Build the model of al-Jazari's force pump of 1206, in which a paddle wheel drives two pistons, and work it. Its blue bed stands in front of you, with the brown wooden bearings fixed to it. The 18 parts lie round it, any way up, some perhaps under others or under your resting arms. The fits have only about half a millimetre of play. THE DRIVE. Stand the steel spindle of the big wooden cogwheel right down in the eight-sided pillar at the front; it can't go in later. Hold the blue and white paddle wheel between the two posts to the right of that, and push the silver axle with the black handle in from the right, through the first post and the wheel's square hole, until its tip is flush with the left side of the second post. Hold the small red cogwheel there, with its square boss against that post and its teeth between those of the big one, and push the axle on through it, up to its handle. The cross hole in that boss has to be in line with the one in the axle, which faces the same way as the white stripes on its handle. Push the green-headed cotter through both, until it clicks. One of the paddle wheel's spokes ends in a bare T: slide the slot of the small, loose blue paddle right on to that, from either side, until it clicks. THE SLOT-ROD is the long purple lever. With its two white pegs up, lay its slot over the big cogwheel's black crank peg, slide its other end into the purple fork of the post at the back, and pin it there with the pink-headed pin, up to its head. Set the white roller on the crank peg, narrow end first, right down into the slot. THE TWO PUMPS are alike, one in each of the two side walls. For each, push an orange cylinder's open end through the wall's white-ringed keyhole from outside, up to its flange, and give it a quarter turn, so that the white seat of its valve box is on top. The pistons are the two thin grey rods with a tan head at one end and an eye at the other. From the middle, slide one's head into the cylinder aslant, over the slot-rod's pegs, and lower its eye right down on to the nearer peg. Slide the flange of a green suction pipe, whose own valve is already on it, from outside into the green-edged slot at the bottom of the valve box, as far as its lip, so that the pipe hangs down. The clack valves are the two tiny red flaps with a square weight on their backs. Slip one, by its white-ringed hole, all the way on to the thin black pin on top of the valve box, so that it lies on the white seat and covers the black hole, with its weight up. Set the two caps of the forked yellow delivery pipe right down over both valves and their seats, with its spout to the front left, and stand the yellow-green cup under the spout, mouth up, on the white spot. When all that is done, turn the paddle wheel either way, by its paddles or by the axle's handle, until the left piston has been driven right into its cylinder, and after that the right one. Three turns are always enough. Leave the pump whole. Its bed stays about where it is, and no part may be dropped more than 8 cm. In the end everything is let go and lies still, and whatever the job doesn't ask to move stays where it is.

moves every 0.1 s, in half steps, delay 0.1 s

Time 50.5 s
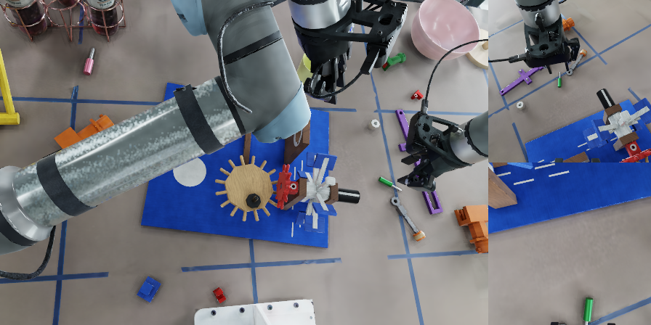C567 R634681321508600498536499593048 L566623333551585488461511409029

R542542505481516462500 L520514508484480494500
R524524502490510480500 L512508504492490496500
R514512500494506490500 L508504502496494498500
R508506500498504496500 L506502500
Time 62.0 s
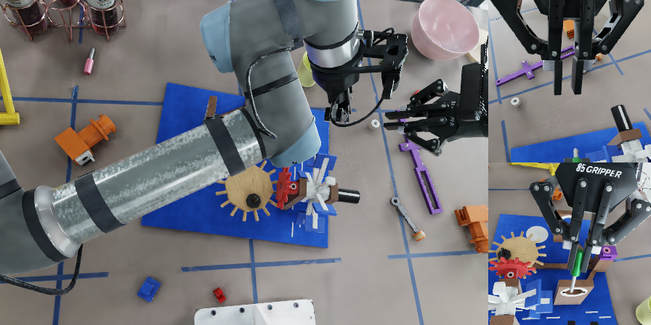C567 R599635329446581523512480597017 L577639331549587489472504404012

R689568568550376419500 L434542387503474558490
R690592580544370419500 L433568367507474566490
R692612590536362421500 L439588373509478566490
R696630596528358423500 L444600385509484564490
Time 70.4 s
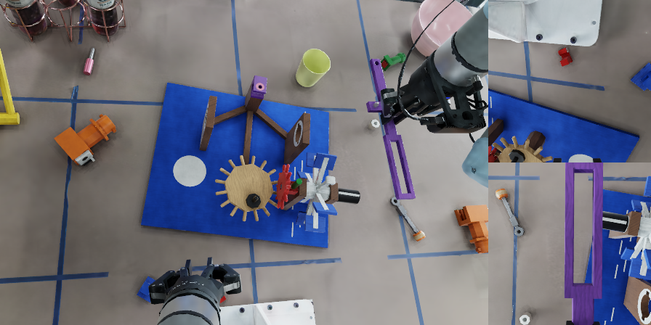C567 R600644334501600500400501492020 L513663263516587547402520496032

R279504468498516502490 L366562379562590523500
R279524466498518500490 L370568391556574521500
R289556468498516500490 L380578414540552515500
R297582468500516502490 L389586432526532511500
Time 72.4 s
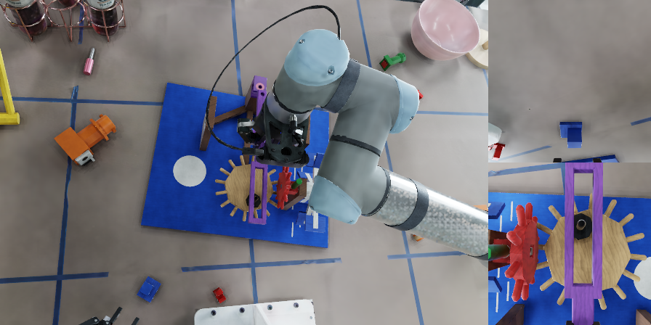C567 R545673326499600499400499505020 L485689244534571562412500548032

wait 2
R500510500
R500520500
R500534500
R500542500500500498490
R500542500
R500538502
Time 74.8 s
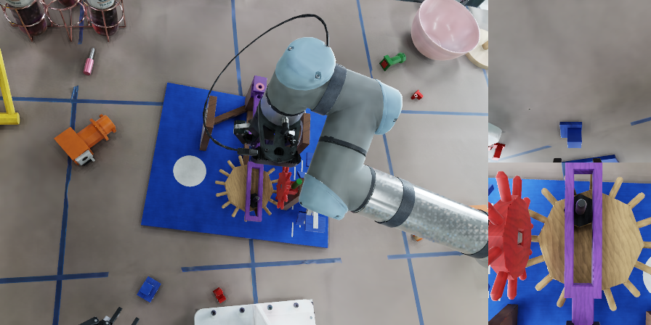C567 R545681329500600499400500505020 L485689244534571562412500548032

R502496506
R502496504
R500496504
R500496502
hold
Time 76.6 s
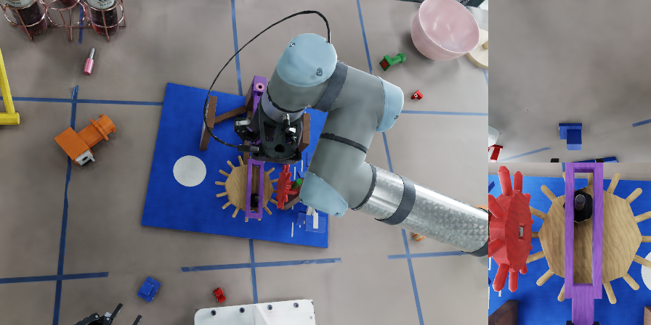C567 R545681331500600499400500505020 L485691246534571562412500548038

R505504526 L533564557
R506504520 L529558551
R504504514 L527550545
R504504508 L521540534
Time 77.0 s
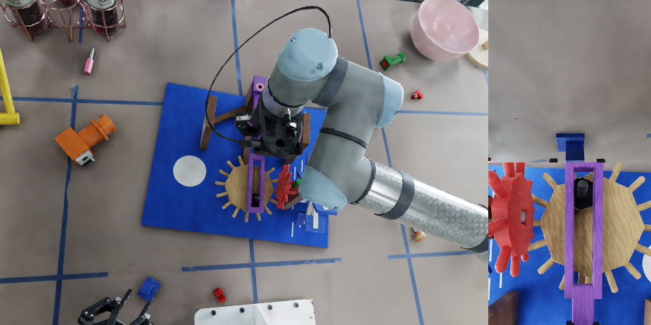C567 R545681334500600500400500505020 L489699252534571562412500548039

R504502504 L517530526
R504502502 L512520518
R504502502 L508512512
R502502502 L506506506
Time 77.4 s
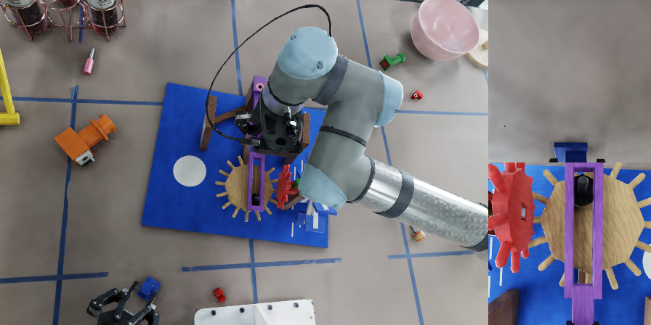C567 R545681334500600500400500504020 L491703256534571562412500548039

R502504502 L504504504
R502502500
hold
hold
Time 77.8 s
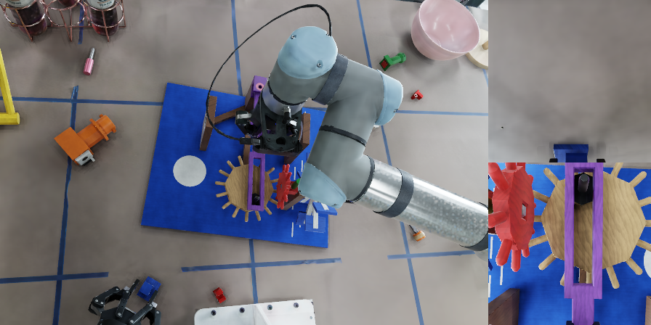C567 R546681335500600500400500505020 L491703256534571562412500548039

hold
hold
hold
hold
R498500498500498502490
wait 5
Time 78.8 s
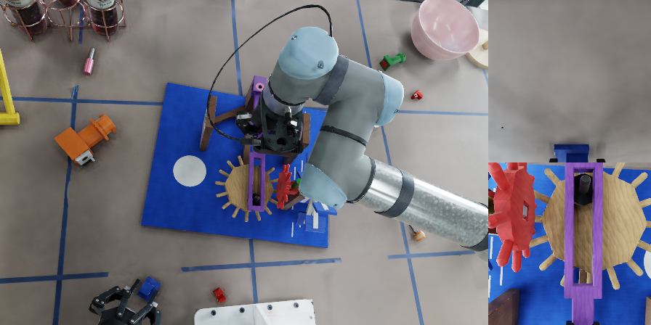C567 R546681335500600500400500504020 L492703256534571562412500548039

hold
R500500500500500500520 L498500500500500500461
R500500500500500500520 L498498500500500500461
R500500500500500500520 L500500500500500500461
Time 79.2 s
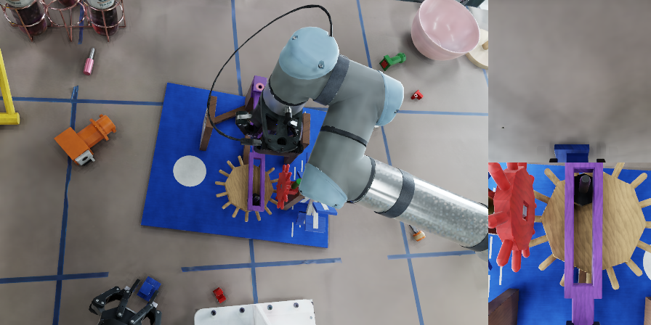C567 R546681335499600500400499504020 L492703256534571562412500548039

R500500500500500500520 L500500500
R500488500500500500512 L500500500500500500471
R500476500 L500500500500500500480
R500446500 L500488500500500500480
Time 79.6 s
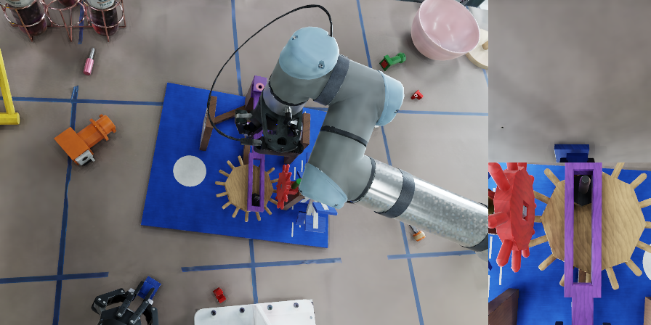C567 R545680334499600500400499504040 L491703256534571562412500548020

R500420502 L500478500500500500480
R506380516 L502450500502504502490
R509350526 L502428502506508504490
R517338536498504498500 L518392516516524514490
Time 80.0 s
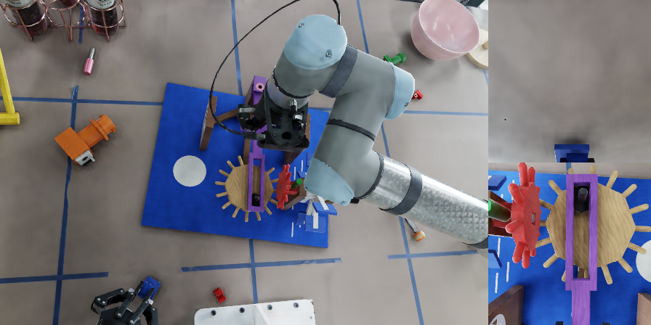C567 R546672335499600500400499504039 L492700256534571562413500549020

R521338542498508496500 L531362531528538523490
R527330547488530484500 L555342551541554533490
R531324551481550472500 L575332568553564539490
R535314549471584453500 L592332584563570547490
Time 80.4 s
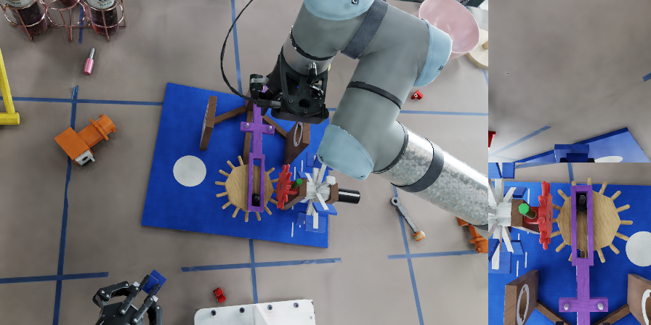C567 R548653339502600498400502508039 L495686259537567564421487560020

R539308547465610437500 L606334596571572551490
R535322535464632423500 L618340606577570556490
R530336523464646415500 L624346613583568558490
R518366508468652407500 L628352617587564560490
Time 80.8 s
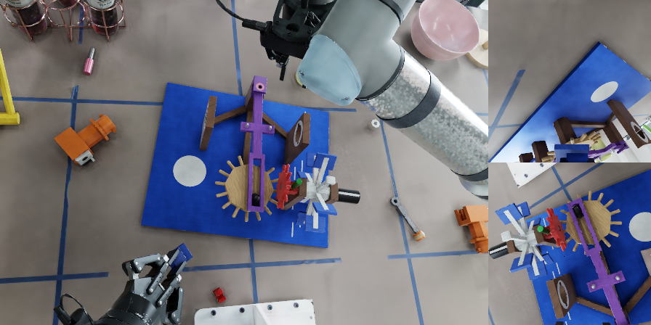C567 R552632345521596480415528545039 L507666270544557569447454572020

R508390496470656403500 L632358621591562562490
R496422482474656397500 L633368627595556566490
R487448474478654394500 L635376633597552568490
R477478462480652390500 L631392635595542564490
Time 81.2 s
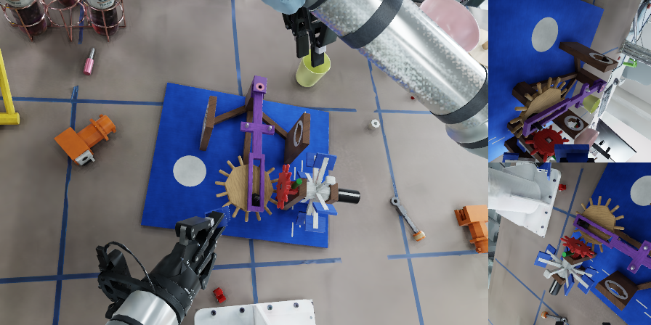C567 R553618345533577445484562577039 L525647287552540576486417554020

R469500455482648386500 L627408637591536562490
R461524447482642386500 L612434624577526552490
R457540443482636386500 L596456612563520543490
R459548443484618396500 L572474587545512531490
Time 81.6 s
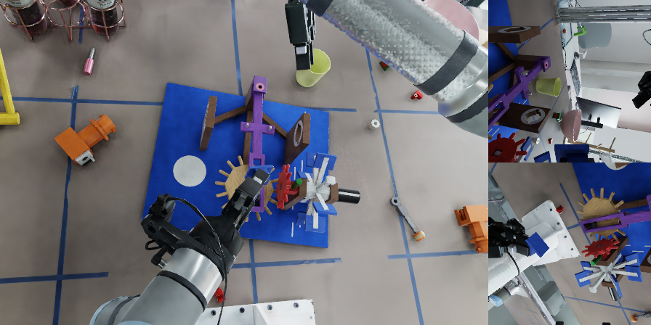C567 R550619340525560424549559563039 L538638301555527579511404525020

R461552443484604408500 L553488567532508521490
R471542453487578428500 L533494543520504512490
R479532464489558446500 L519498526512502508490
R488522476493536464500 L510498514506502504490
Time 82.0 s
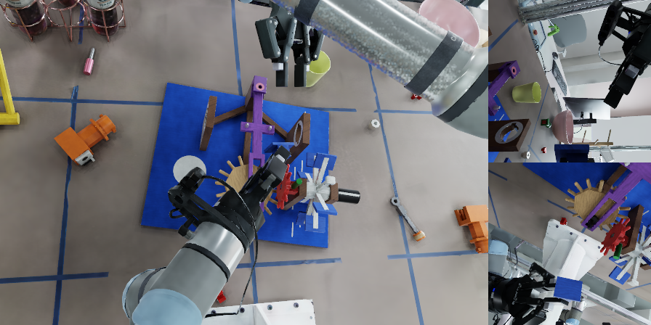C567 R546624333509548413589534528039 L545636309556520581522403509020

R496514484496522478500 L506500508
R498508492498512488500 L504500504
R500504496498506494500
hold
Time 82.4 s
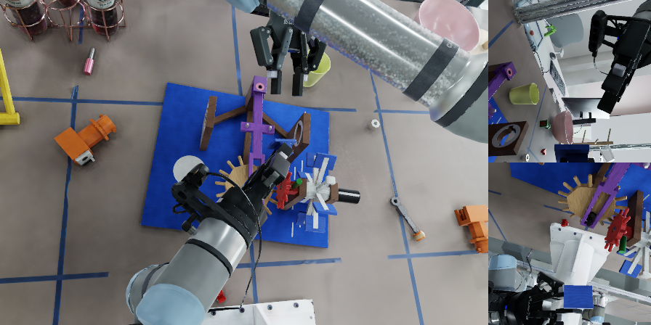C567 R545626331504545411596524517039 L545636310556520581523403507020

hold
hold
hold
hold
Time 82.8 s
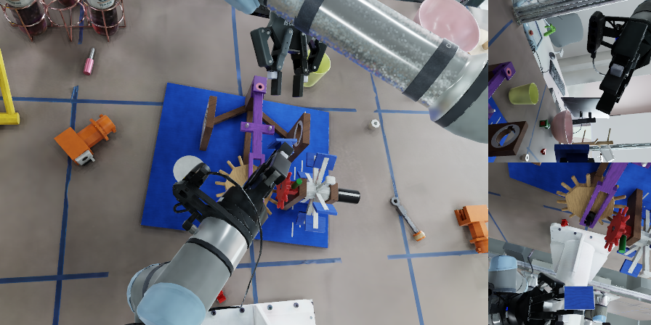C567 R545627331504545411596523516039 L546636311556519581523403507020

hold
hold
hold
hold
R502504494500500500523
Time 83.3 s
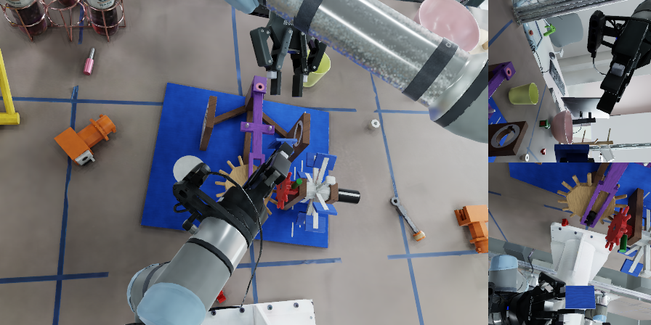C567 R545626331504545411596523516039 L546636311556519581523403507020

R502506488500500500523
R505514474500500500523
R507524460500502500523
R507530446502502500509
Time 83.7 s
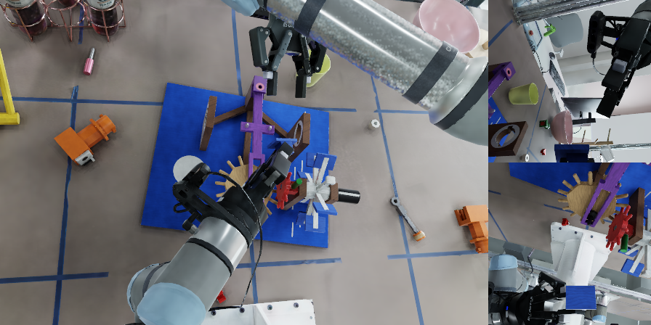C567 R545627330504545411596524516058 L546636311556519581523403507020

R507536434
R507538430
R507538430
R507534436
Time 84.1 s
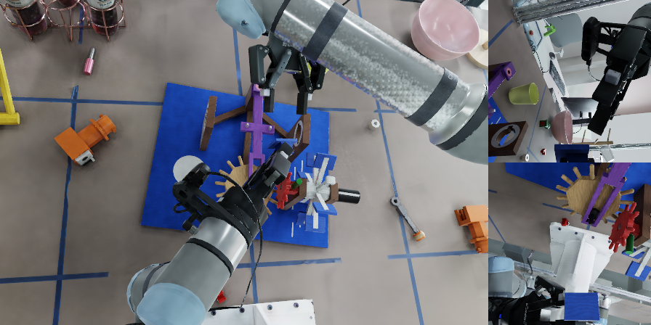C567 R545631322503545411596524516062 L546636311556519581523403507020

R505530444
R505524454
R505520464
R502514476
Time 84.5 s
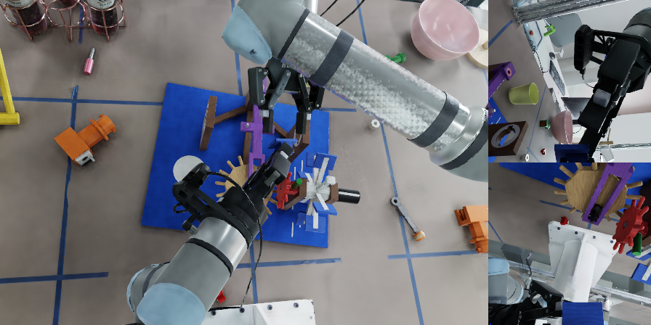C567 R545634316503546411596524516062 L546636311556519581523403507020

R502510486
R502506492
R502504496
R502502498
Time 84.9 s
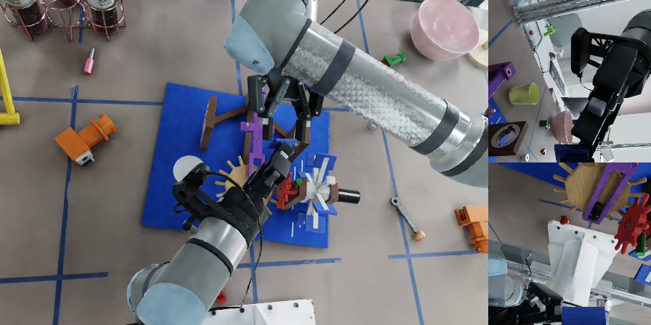C567 R545635313503546411596524516062 L546636311556519581523403507020

hold
hold
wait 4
R500500500500500500460
R500500500500500500460
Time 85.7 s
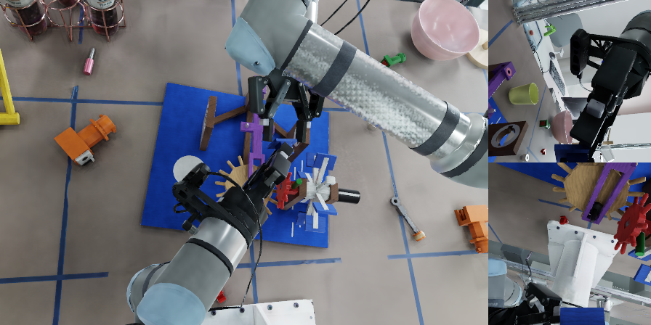C567 R546635313503545411596523515062 L546636311556519581523403507020

R500500500500500500460
hold
R500500500500500500460
R500500500500500500460
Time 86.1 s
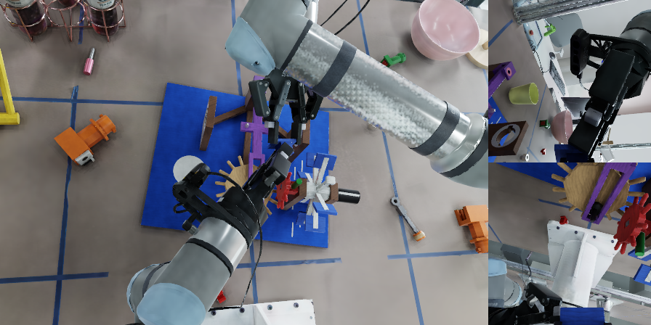C567 R546635313503545411596523515042 L546636310556519581523403507020

R500500500500500500460
R500500500500500500460
L498498500500500500514
L498498500500500500512
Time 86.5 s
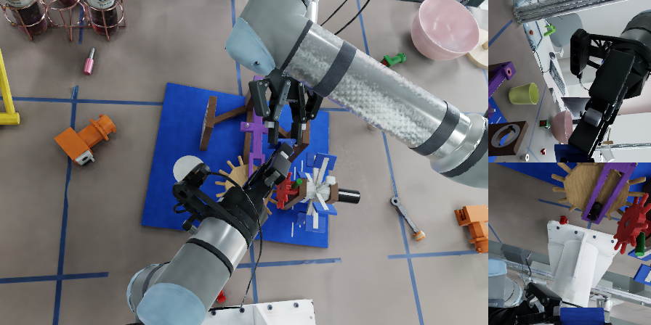C567 R546635313503545411596523515042 L546636310556519581523403507020

L498498500500500500512
L498498500500500500512
L492496490500500500510
L486496480
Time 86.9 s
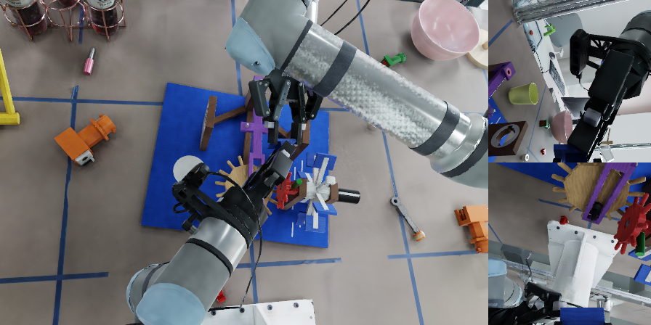C567 R546635313503545411596523515042 L545636310556519581523403507032

L471490457
L457486435
R502494514 L439486427504504510500
R503490526500502498490 L426488422508506522500
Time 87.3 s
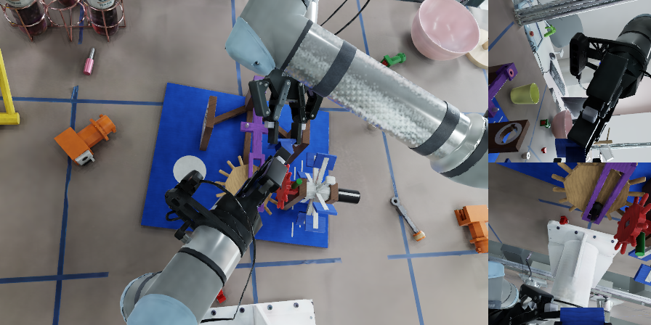C567 R546635313503545411596523515042 L542635306556519581523403507032

R513500534502508492490 L395504450513512542500
R523508540504514486490 L368520477517518560500
R540546517504520480490 L346540521517522572500
R556582491507526474490 L331554555516524580500
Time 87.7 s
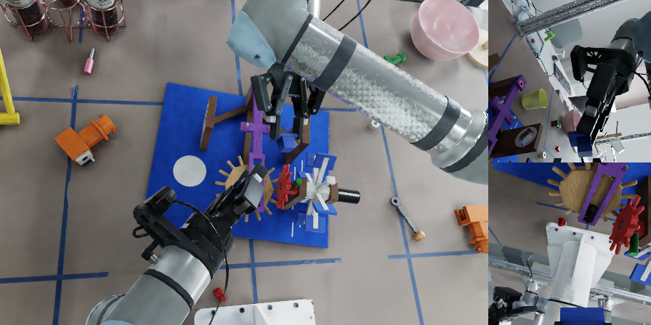C567 R547636316502546411597520513042 L531635300556524579538407501032

R573608465507530470490 L324564588512522580500
R585622448505532470490 L322570608508520580500
R587608446503528474490 L323574622504518578500
R589588452502524478490 L325578631501514574500
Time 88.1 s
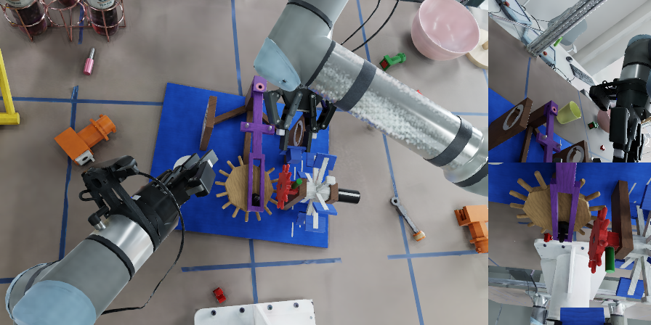C567 R555647314497548412600509502042 L511642309553538576566425491032

R579558464502518484490 L329580637497512572500
R569538475502512488490 L331582641493510568500
R554522485500508492490 L333586643489510566500
R544512491500506494490 L333586645487508564500
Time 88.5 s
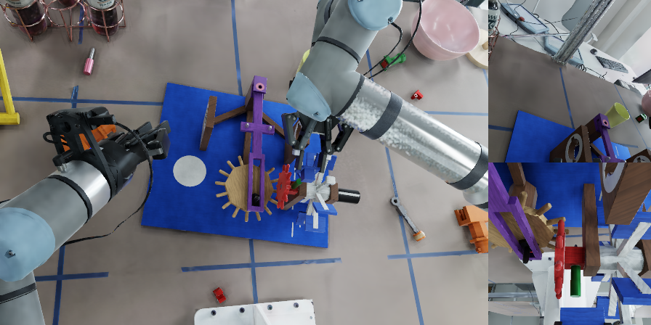C567 R566656309494549413600500493042 L488652327542555572586451487032

R530506495 L337588647483506560500
R520502498 L341590647481504558500
R510498502 L345594647477502554500
R506498502 L349598647473502551500
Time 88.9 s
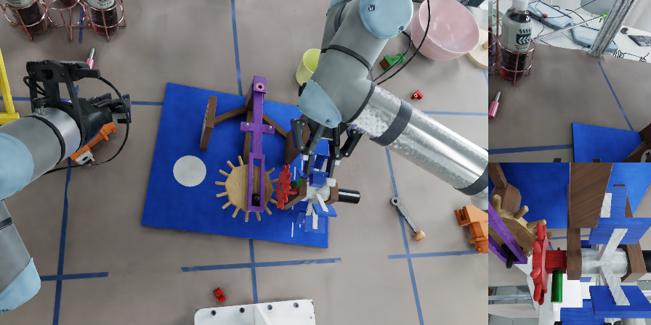C567 R569657308494549413600499492042 L471661343530567568595471487032

R502498504 L361606643471500547500
L371612639469498543500
L398610622471498537500
L420606606473496529500
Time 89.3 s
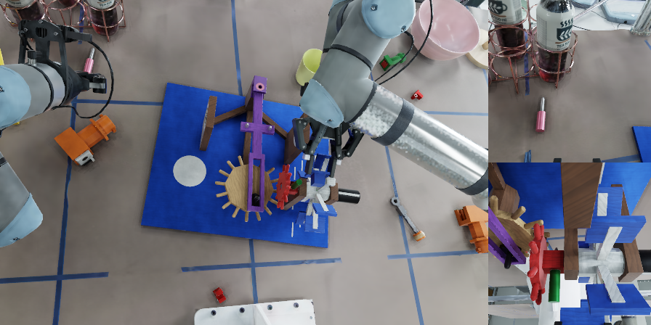C567 R570657308493549413600499492042 L454674360515579559599489489032

L446586579480496522500
L467568557484496516500
L483546538490498510500
L492528522494500506500
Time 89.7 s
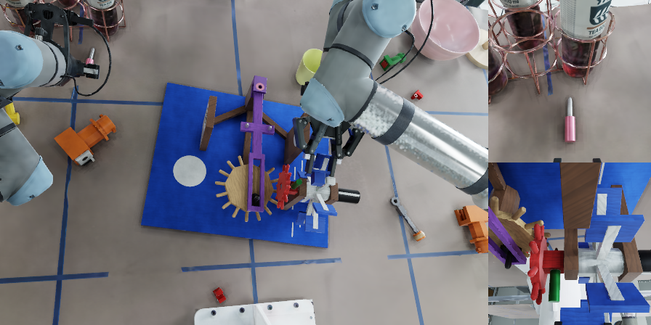C567 R570657308493549413600499491042 L447685370506585552600499491032

L496516512
L498508506
L500504504
hold
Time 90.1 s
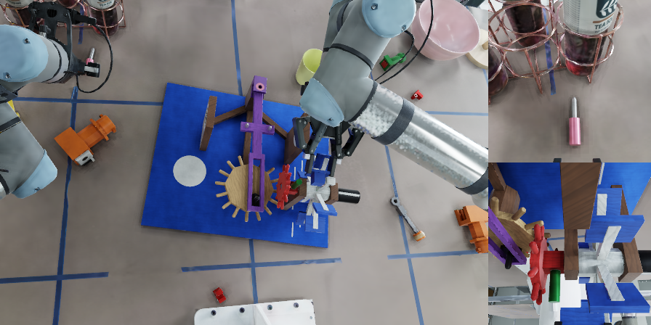C567 R570657308493549413600499491042 L446688372504587550600500491032

hold
hold
hold
hold
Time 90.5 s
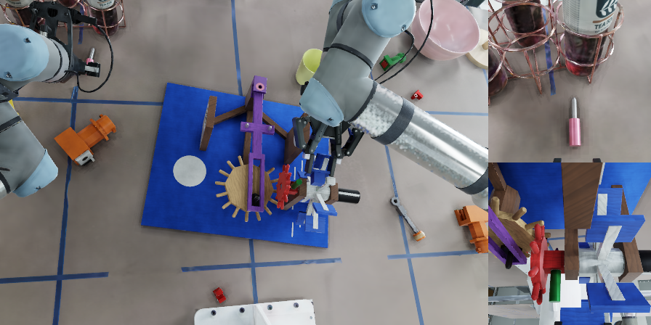C567 R570657308493549413600499491042 L446688372504587550600501491032

hold
R504500498
R506500498502500502490
R510500498
R514502498
R514502498
R516502500
R516500500
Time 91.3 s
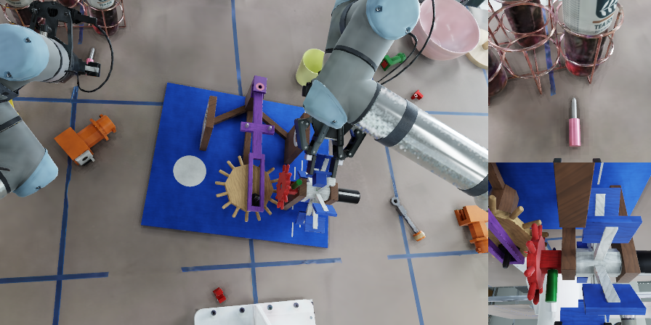C567 R571657308493550414600500492042 L446688372504587550600501491032

R516500500
R514500500
R510500500
R508500502
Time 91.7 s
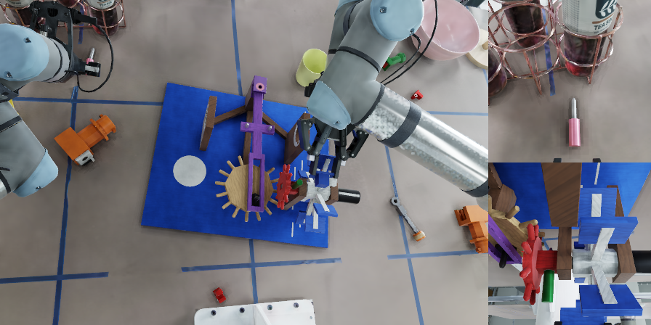C567 R572657307493550414600500492042 L446688372504587550600501491032

R508500502
R508500502
R508500502
R508500502
R508500502
R508502502
R508502502
R506502502
R506502502
R506502502
R504500502502502500490
R500500502504502500490
R496498500506502502490
R492498500506502504490
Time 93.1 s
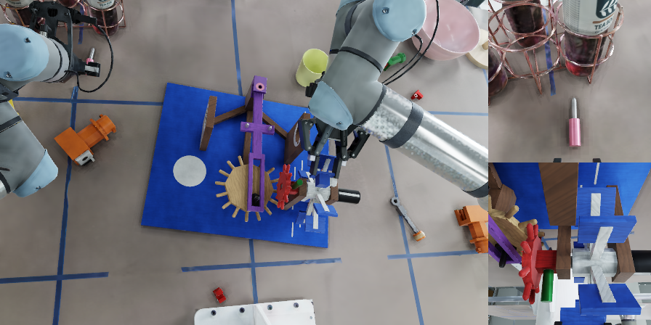C567 R572657307492550414600500491042 L446688372504587550600501491032

R494498500506502502490
R494498500
hold
hold
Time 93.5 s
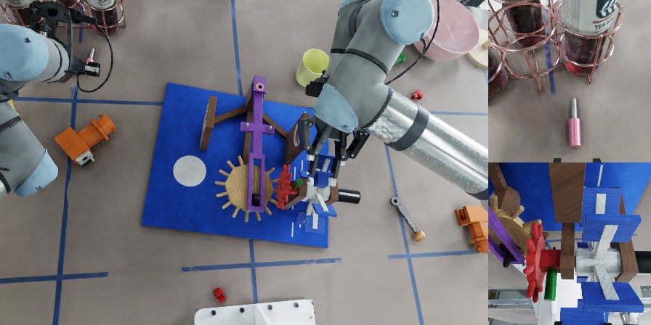C567 R571657307491552415600502491042 L446688372504587550600501491032

hold
hold
hold
R502500500
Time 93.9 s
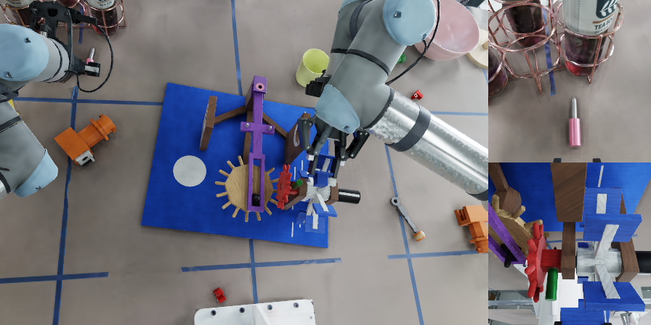C567 R571656307491553416600502490042 L446688372504587550600501491032

R502500500500502498490
R502500500
R502502500
R502502500
R502500502
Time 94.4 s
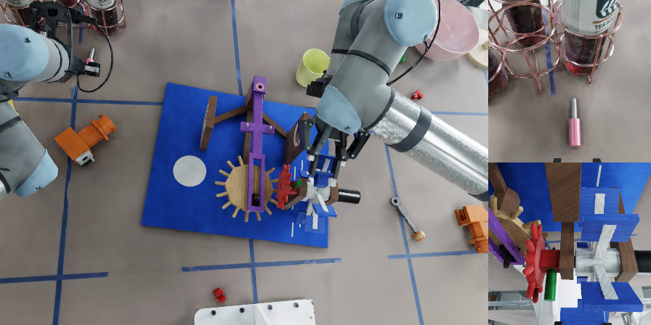C567 R571657307491553416599501490042 L446688372504587550600501491032

R506500500
R508500500
R512500500
R514500500
R512500500
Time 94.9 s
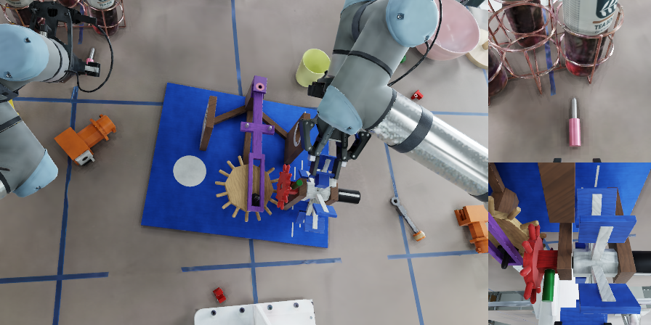C567 R572657307491553416599501490042 L446688372504587550600501491032

R510500500
R510500500
R508500502
R508500502
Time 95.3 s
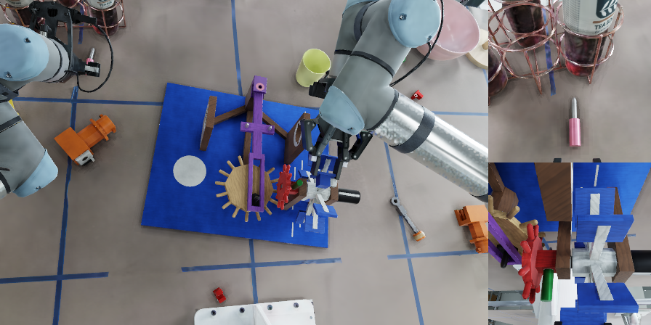C567 R572656307490553416599501489042 L446688372504587550600501491032

R506502502
R506502502
R506502502
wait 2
R506500500 L500512508
R508500500 L500522514
R512500498500498498490 L501546528
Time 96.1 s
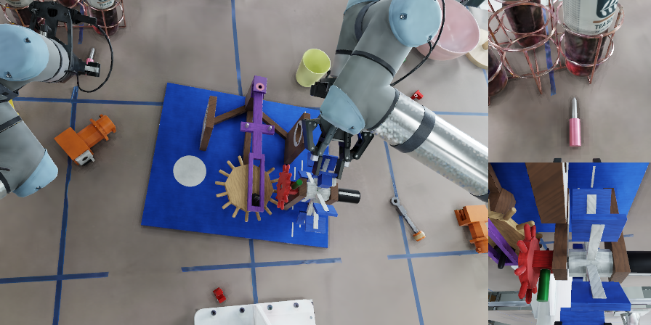C567 R573657307491553416599501489042 L446688373504587550600501491032

R514500498 L503566540
R516500496 L505576544
R518500496 L505578546
R516500496 L505570540
